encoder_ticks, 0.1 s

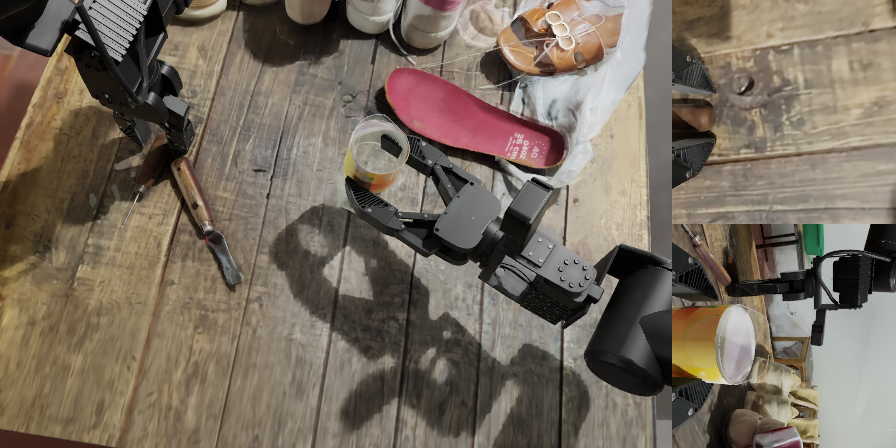R joints 99 -120 -55 -111 -62 -31 -4, 445 -24 114, 48 86 -16, 88 -48 0, 65. L joints -90 43 -101 -74 151 64 58, 465 243 15, -1 0 -100, -14 -99 0, 43. Camera 153 28 710, 33 -4 -94, 15 -98 9
3175,679,1426,781,1346,1695,2003,65,1018,2539,896,1203,3767,2780,2707,43

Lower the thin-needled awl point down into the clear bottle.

3175,679,1426,781,1346,1695,2003,60,1022,2539,897,1203,3763,2778,2703,44
